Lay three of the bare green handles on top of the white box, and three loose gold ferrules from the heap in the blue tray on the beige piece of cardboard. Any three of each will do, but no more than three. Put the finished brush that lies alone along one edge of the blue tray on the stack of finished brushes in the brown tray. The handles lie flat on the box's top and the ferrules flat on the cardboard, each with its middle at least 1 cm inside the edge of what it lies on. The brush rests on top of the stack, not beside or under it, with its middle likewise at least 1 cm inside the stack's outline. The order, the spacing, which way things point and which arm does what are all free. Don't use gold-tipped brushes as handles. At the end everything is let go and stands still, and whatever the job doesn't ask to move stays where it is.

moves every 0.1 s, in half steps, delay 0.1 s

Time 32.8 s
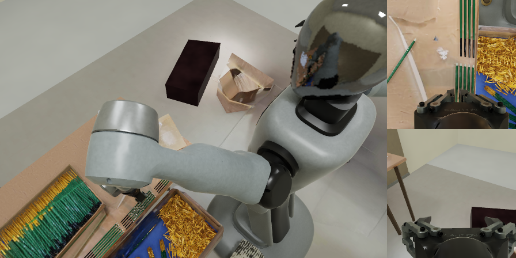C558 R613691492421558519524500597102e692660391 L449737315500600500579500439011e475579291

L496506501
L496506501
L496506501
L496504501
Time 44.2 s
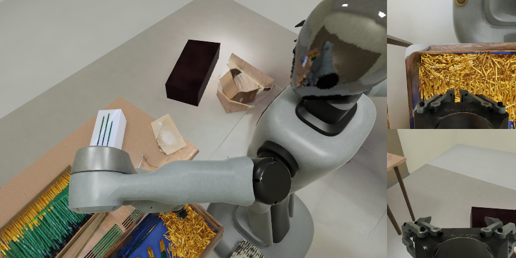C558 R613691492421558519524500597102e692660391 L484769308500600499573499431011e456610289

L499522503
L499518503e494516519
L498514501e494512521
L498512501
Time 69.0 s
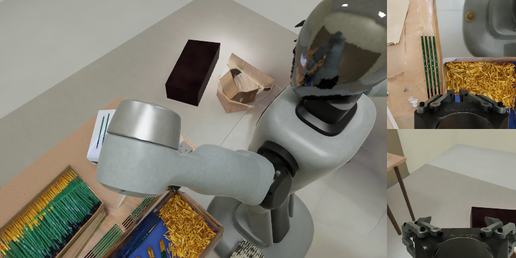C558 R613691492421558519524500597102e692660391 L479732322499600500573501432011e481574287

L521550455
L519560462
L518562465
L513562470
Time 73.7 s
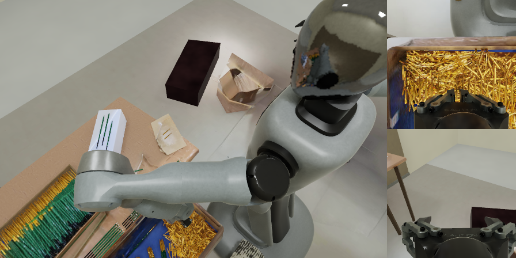C558 R613691492421558519524500597102e692660391 L487780303500600500574500432008e452623293

L500498500500500500495
hold
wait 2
L500492500
L500484500
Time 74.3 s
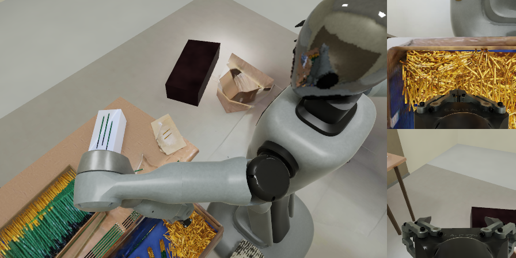C558 R613691492421558519524500597102e692660391 L487780303500600500574500432002e453622293

L503472501
L504462499
L504476499
L504492499
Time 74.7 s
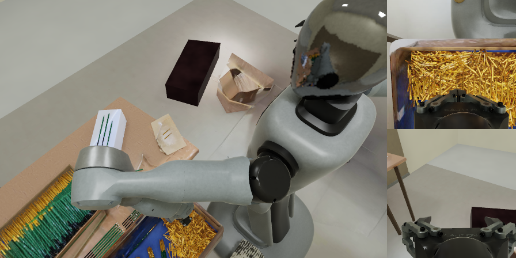C558 R613691492421558519524500597102e692660391 L487774304499600500574501432002e454616292

hold
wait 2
L499462503
L496424508
L492404521
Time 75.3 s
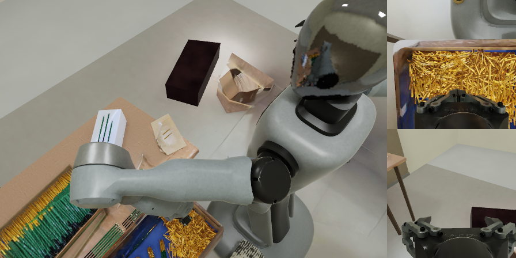C558 R613691492421558519524500597102e692660391 L486769304499600500574500432002e456610292

L491400524
L485400532e570388487
L484402535e577398479
L482406546
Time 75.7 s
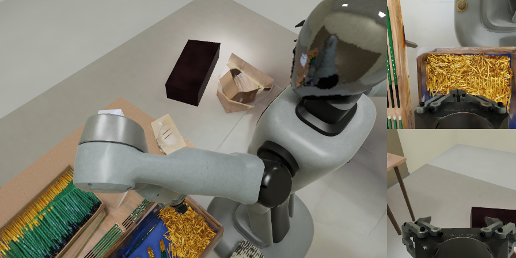C558 R613691492421558519524500597102e692660391 L484749310500600500574500432002e469587292

L479410551
L480426572
L480440587
L480464587e504496511
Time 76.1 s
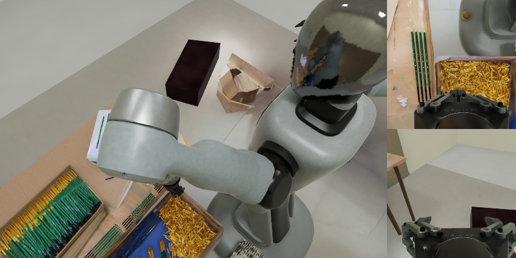C558 R613691492421558519524500597102e692660391 L481732321501600499574499433002e482573291

L481484582e483512518
L489496575
L489500573
L487504576
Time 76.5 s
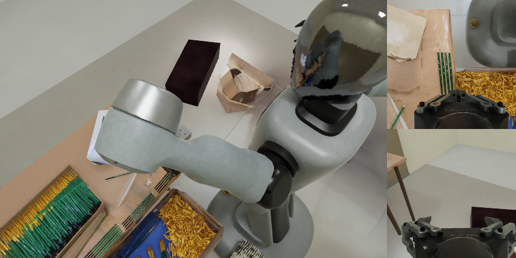C558 R613691492421558519524500597102e692660391 L479729337500600500574500433002e481573296

L489506575
L489506575
L489506575
L489506575
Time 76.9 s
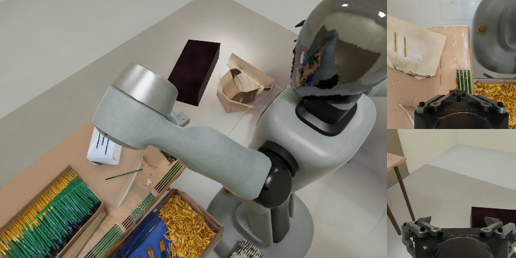C558 R613691492421558519524500597102e692660391 L477730351500600500574500432002e477576307

L489506575
L490506577e501514565
L490506573e504514562
L492504547
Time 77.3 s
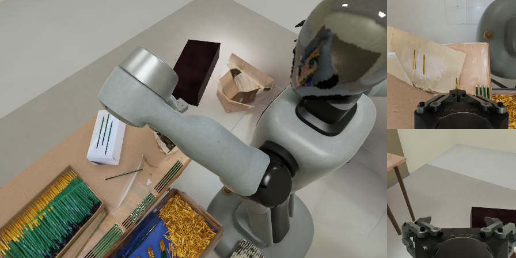C558 R613691492421558519524500597102e692660391 L476731366500600499574500432002e476579318

L496508537
L497514537
L496514537
L496510531
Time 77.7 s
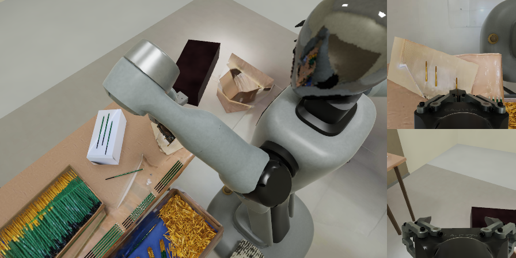C558 R613691492421558519524500597102e692660391 L475733374500600500573500432002e476582325

L496508527
L498508520
L497506516
L498506513
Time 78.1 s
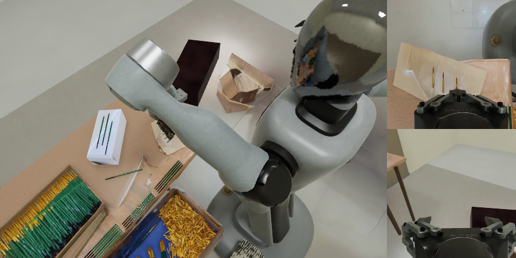C558 R613691492421558519524500597102e692660391 L475734378500600500574500432002e476584329

L499508509
L501512504
L501514502
L501510502e489514499
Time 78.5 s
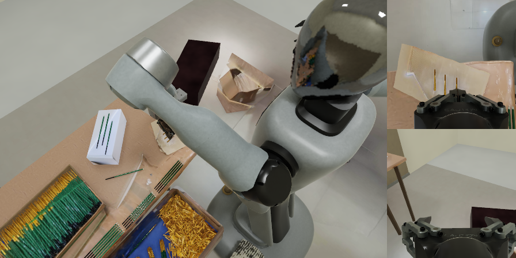C558 R613691492421558519524500597102e692660391 L474736379500600500574500432002e475585330

L499504503e491510497
L499502504
hold
hold
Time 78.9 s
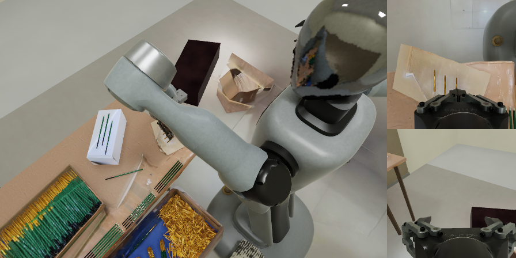C558 R613691492421558519524500597102e692660391 L475737379500600500574500432002e474587330

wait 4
L500500500499498498514
L500500500499498498509
L500500500500500500506
hold
hold
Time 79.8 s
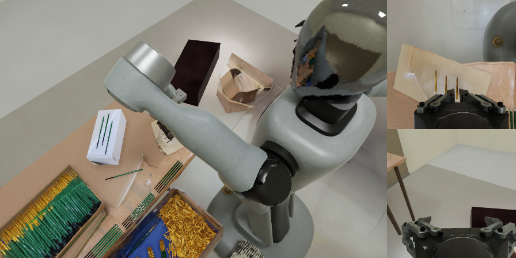C558 R613691492421558519524500597102e692660391 L474737380500600500574500433011e474587330

hold
L499492498
L499484498
L494472475501500502500
L489466449504498505500
L492476452
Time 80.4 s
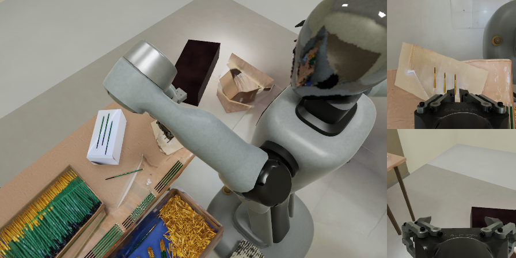C558 R613691492421558519524500597102e692660391 L473733377499600501574501433011e475584326

L497490446503500501500
L491494435503500503500
L492494431
L494496432503500503500e513478456
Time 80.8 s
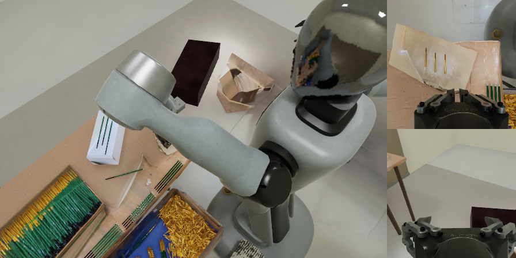C558 R613691492421558519524500597102e692660391 L471730365496600502574504433011e476579315

L489496430506500504500e513478449
L493498429
L494498430503498503500
L489496430504498505500
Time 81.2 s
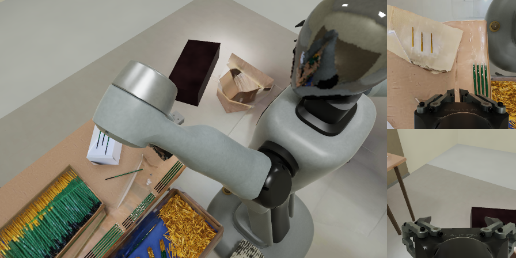C558 R613691492421558519524500597102e692660391 L469730352493600505574508433011e478576305

L494498432
L494498432503498503500
L489496430506498504500e516494427
L496496432e517496431
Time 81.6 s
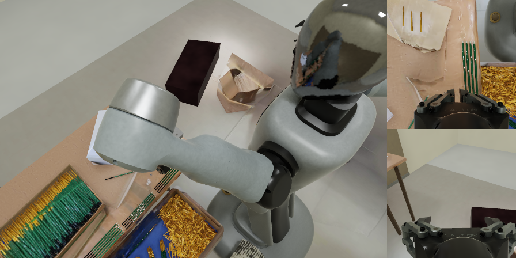C558 R613691492421558519524500597102e692660391 L466729338490599508574513434011e481573294

L495498434504498501500
L492496431503498503500
L492498433503496503500
L491496434504498505500
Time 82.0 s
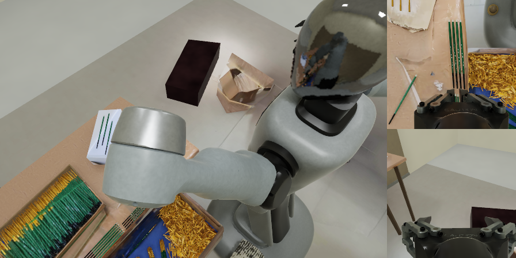C558 R613691492421558519524500597102e692660391 L464728324488599510574516435011e486572282

L491498429506498504500
L492498433e530492465
L491498434503496503500
L487496430504498505500
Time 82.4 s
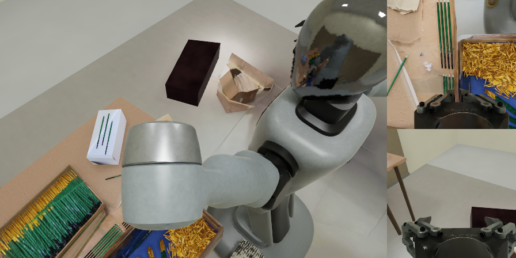C558 R613691492421558519524500597102e692660391 L462728311485598513574520435011e491569276

L490496432
L488498432503496503500
L481500430504496505500
L484502432504498505500
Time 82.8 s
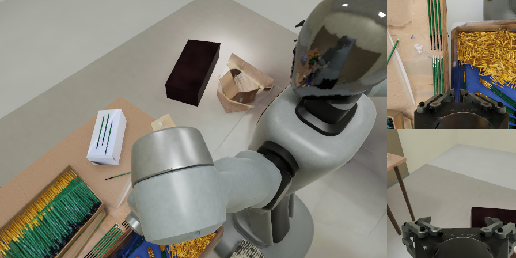C558 R613691492421558519524500597102e692660391 L460727298482597515573523436011e495569273

L484526446504498505500
L484550457504498505500
L488556464503498503500
L487558473
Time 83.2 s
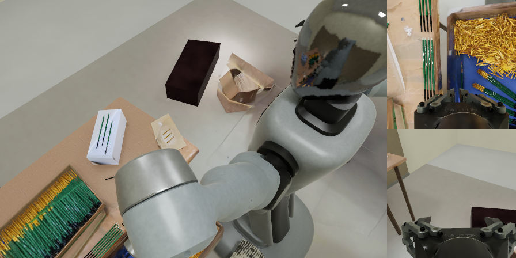C558 R613691492421558519524500597102e692660391 L457734288479596518573528437011e491574267

L485566480503498503500
L485566486e460566456
L487566485
L485568488
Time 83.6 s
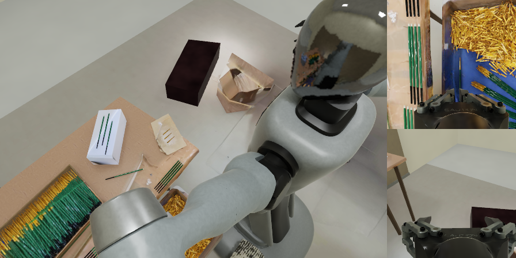C558 R613691492421558519524500597102e692660391 L455747285477595519573530438011e482586260

L487564492
L484564490
L484570489
L486566490
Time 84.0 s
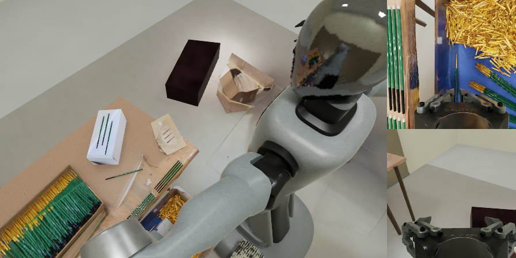C558 R613691492421558519524500597102e692660391 L453760283477595520573530438011e477600253

L483566493
L480566496
L482560496
L486536496
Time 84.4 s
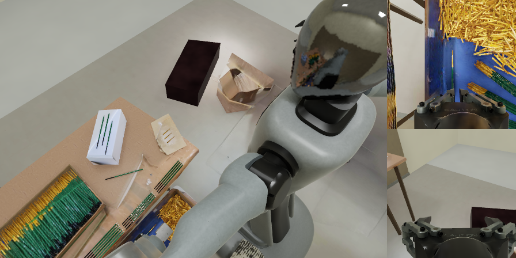C558 R613691492421558519524500597102e692660391 L450773282477595520573530438011e474614246

L485528501
L484530503
L487530504
L490524501
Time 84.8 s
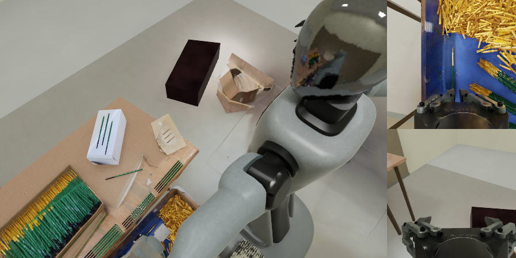C558 R613691492421558519524500597102e692660391 L448780283477595520573530438011e475622243

L490518501
L492516501
L494514500
L494512502
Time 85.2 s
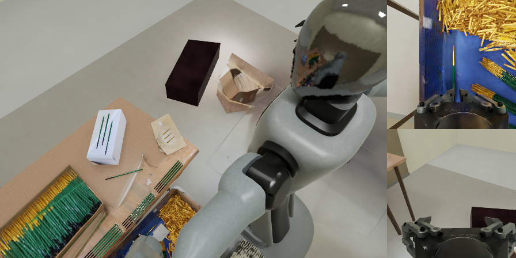C558 R613691492421558519524500597102e692660391 L446784283477595519573530439011e475627241

L494512500
L494512502
L494508502
L496504501
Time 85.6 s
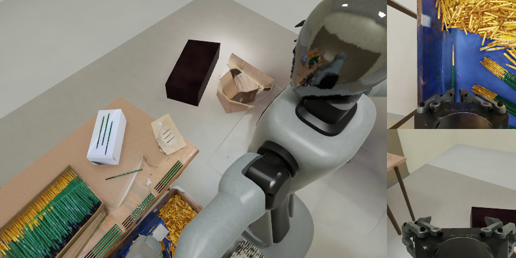C558 R613691492421558519524500597102e692660391 L446786284477595519573530438011e476630240

L496500499
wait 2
L494504502
L493508504
L493506504
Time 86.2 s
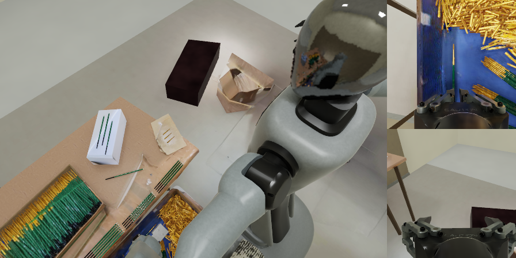C558 R613691492421558519524500597102e692660391 L445787284477595519573530438011e476631240

L493506504
L493508504
L496508506
L495506504
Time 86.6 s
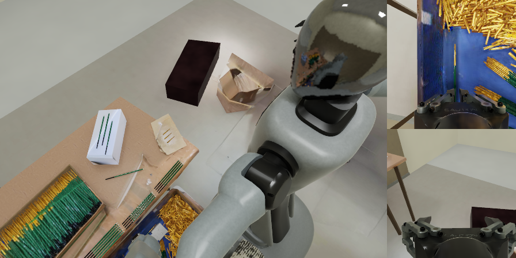C558 R613691492421558519524500597102e692660391 L444788285477595519573530438011e476633239

L494506502
L496508501
L496508501
L497506503
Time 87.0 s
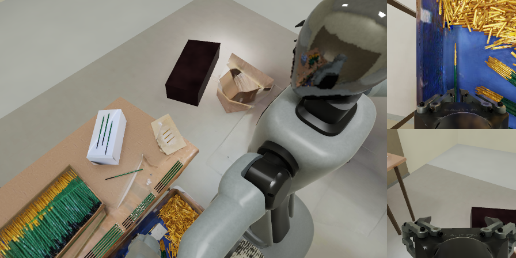C558 R613691492421558519524500597102e692660391 L444790285477595519573530438011e477635238

L497504503
L497502503
L496502501
L496504501
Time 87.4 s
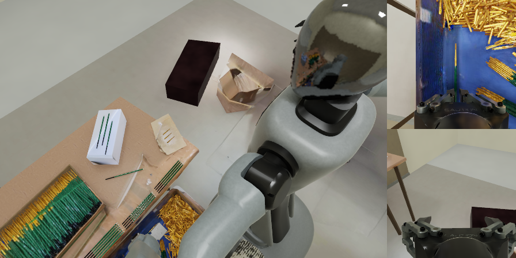C558 R613691492421558519524500597102e692660391 L444791285477595519573530439011e477636238

L499504503
L499504503
L501506502
L500500500
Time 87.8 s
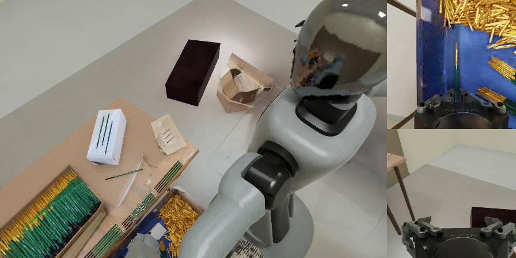C558 R613691492421558519524500597102e692660391 L443791285477595519573530438010e477637238

L500500500
hold
hold
L500502500500500500490
